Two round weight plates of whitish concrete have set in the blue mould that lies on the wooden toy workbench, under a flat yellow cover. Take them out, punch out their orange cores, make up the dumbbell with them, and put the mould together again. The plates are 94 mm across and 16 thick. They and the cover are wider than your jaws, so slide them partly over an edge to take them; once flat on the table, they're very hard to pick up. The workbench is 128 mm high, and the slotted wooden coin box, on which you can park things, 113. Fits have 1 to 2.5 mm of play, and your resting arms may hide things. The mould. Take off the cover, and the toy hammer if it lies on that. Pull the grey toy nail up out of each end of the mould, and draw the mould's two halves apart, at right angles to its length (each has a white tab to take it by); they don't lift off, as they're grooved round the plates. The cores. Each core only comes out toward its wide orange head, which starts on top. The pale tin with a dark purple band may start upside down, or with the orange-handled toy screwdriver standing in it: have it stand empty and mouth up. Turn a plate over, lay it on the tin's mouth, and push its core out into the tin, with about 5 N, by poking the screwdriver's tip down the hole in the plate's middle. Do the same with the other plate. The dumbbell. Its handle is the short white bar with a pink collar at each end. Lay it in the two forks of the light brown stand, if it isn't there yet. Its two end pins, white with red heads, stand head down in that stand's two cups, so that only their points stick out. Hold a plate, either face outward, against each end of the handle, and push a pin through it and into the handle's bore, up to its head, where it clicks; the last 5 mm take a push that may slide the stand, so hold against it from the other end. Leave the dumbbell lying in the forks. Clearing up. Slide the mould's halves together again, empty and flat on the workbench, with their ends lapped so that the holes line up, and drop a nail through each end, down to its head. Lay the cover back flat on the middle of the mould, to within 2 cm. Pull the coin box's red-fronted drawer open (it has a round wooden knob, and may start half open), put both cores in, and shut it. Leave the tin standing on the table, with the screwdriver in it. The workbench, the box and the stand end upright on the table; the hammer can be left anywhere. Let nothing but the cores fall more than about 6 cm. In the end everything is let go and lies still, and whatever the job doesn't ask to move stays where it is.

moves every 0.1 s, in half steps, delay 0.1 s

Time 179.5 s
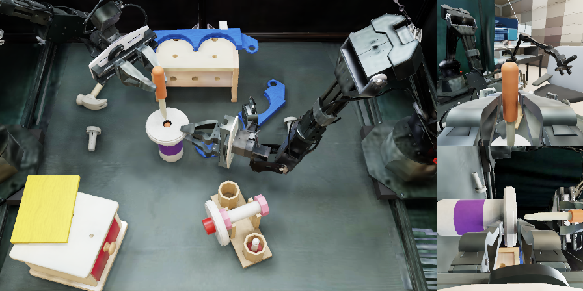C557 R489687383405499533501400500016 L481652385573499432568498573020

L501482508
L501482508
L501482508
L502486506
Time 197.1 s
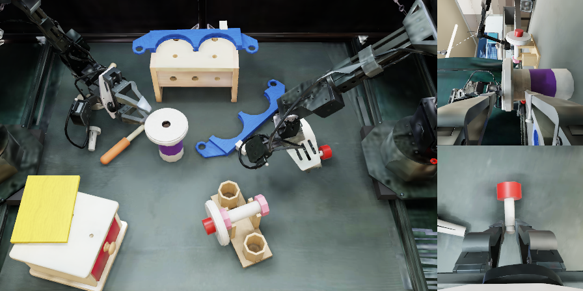C557 R561708380532594510529501404011 L472687391576501436500400499038

R503520501 L516492492
R503516503 L512494498
R505510502 L507494502
R505506502 L503494503
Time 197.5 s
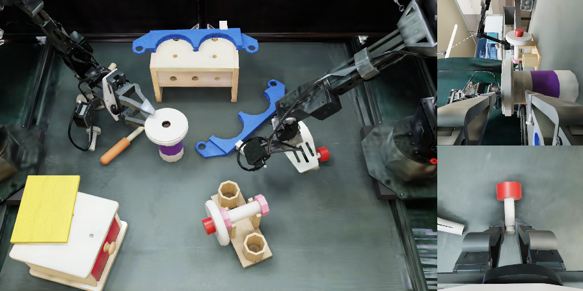C557 R560710380532594510529501404011 L474687389576501435500400499038

R507506502 L504492505
R507506502 L504494505
R507506502 L501492504
R505504502 L501494502
R504504501 L501494502
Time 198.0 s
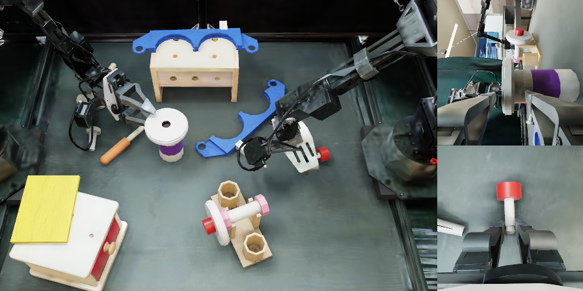C557 R561710380532594510529501404011 L474687390577500436500400499038

R503504501 L501496502
hold
hold
hold
R500500500500500500534
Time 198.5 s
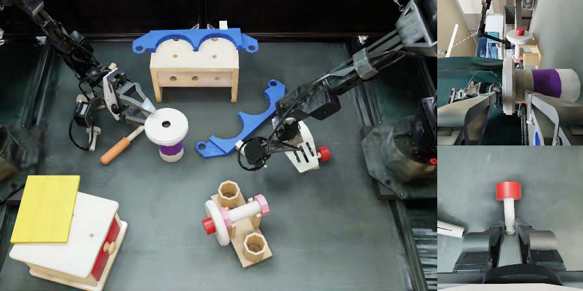C557 R561711380533594510528500404011 L474687390577500436500400500038

R500500500500500500534
R500500500500500500525
R499498498500500500506
hold
